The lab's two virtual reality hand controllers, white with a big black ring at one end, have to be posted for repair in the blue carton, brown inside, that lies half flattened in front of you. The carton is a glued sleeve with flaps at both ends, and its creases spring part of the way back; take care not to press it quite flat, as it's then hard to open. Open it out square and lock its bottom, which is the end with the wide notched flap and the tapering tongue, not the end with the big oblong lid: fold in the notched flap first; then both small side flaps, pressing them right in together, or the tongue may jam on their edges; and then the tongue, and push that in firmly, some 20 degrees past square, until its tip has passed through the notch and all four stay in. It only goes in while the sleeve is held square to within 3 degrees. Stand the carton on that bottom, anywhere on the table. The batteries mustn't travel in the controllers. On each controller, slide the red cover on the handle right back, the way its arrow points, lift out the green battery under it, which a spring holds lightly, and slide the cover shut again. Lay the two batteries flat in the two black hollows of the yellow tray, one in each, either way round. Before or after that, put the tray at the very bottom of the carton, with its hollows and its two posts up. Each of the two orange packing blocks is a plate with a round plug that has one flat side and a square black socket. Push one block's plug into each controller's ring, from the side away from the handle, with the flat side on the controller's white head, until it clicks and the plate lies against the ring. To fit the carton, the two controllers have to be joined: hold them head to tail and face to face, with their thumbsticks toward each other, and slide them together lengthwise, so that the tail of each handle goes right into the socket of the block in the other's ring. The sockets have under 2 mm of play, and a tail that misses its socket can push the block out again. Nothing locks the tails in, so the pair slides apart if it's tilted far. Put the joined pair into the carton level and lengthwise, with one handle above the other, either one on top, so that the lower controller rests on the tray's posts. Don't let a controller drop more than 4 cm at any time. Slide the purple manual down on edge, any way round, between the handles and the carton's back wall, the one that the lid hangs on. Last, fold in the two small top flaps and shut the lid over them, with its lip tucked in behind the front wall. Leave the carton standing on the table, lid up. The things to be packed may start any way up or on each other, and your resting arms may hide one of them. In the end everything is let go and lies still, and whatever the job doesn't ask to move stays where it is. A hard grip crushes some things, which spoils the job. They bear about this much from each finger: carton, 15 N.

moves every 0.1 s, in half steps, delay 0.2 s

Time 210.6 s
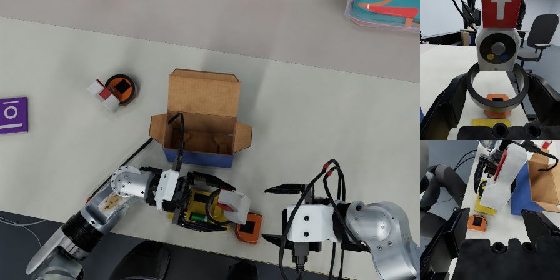C576 R521683265423562515505482598062e565646214 L510700268597492476475495403062e435702245

R500514500479524522500 L507504494
R500516500478526525500 L503502495
R502516499481524522500 L503500495
R502516499483522519500 L503500495
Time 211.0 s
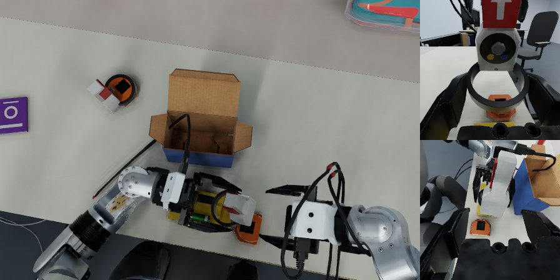C576 R521685264419555518517492598062e565647214 L511701268596492475474497403062e437702245

R502510499489514511500 L503498495
R502504501495508505500 L503498497
hold
hold
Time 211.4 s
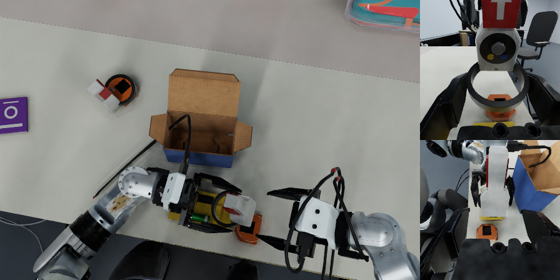C576 R521687264416550522525500597062e565648213 L511701268596492474474497404062e437702245

hold
hold
hold
hold
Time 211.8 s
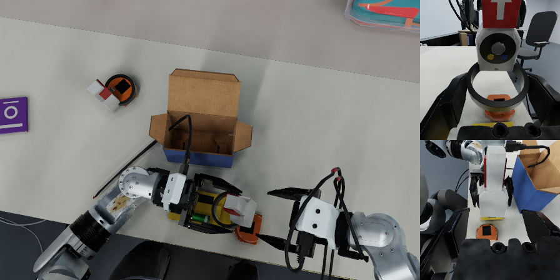C576 R521687264416550522526501596062e565648213 L511701268596492474474497404062e437702245

hold
R483508505499500502500
R469516507500502506500
R462520506500500506500
R470518504
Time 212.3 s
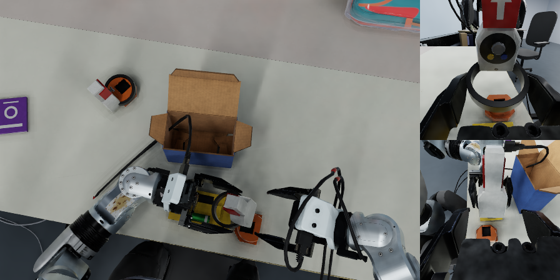C576 R520688265416549523528501596062e565648214 L511701268596492474474497404062e437702245

R476516503500498500500
R480514501
R484510502
R486510502
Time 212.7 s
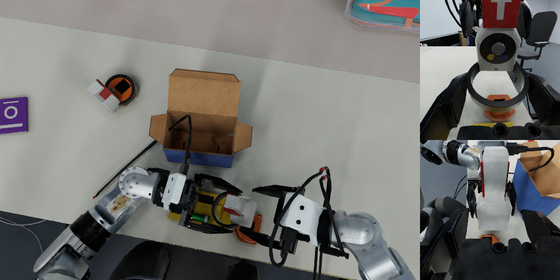C576 R514690266415546524529503596062e566652216 L511701268596492474474497404062e437702245

R484508502
R482508501
R484508500
R489506499
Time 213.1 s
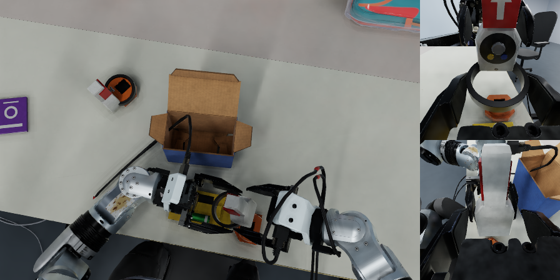C576 R512692267415546524529503596062e566653217 L511701268596492474474497404062e437702245

R494502500
R496500499501498498466
R496500499502498499466
R496500499502496499479
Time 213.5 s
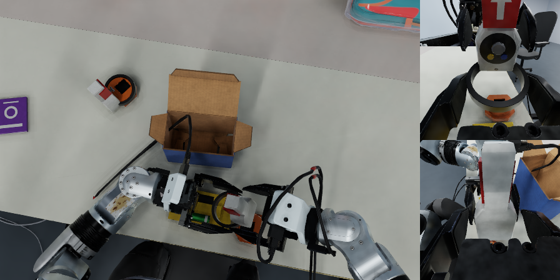C576 R511693267415546524529503596055e566654218 L511701268596492474474497404062e437702245

R496500499502496499487
R496500499502498499487
R496500499502498499487
hold
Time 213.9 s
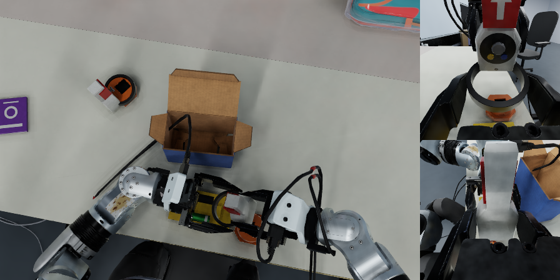C576 R511693267415546524529503596042e566654218 L511701268596493475474497403062e437702245

hold
hold
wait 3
L499500498500500500519
L499500498500500500519
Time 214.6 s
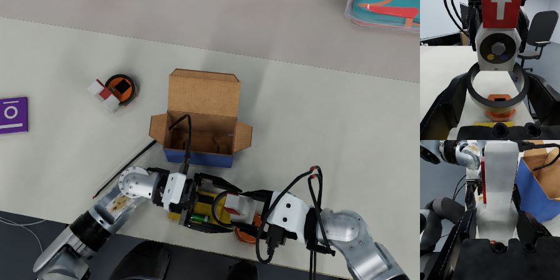C576 R511693267415547524528503596042e566654218 L511701268596493475474497403062e437702245

L499502502500498500513
L499504502
L499504502
L499506502
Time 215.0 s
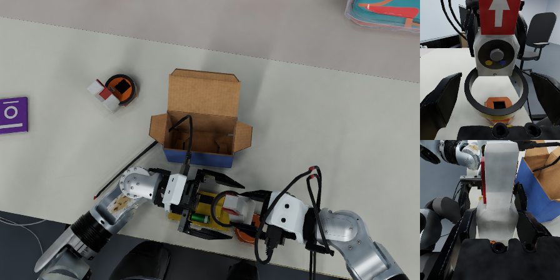C576 R511693267415547523528502596042e566654218 L511700267596491474473498404079e437702245

L498506501
L469508509
L440508516
L427502520
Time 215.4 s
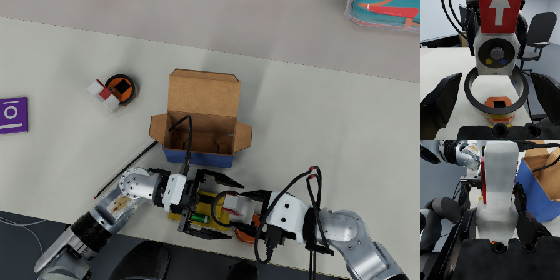C576 R511693267415547523528502596042e566654218 L511701267596492474474497404079e436702245

R518522491499498498490 L446490492502500506486
R535546482499498496490 L463482464504498515486
R539548483500498494490 L481480460506500515492
R539550483502496491490 L494490472509500518480
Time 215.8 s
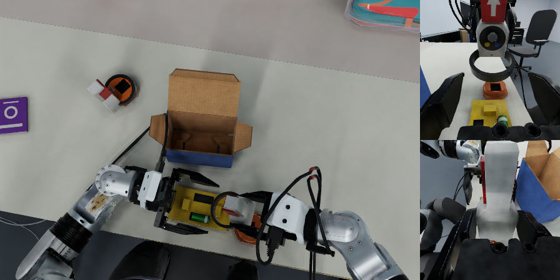C576 R512694266414546523528503596042e566655218 L500702268597496475474496403070e430700243

R536550482502494493490 L503506487508498523481
R538554481500496494490 L503516489509498526490
R525534487 L502514491505498517500
R512516492 L504520505504500513500
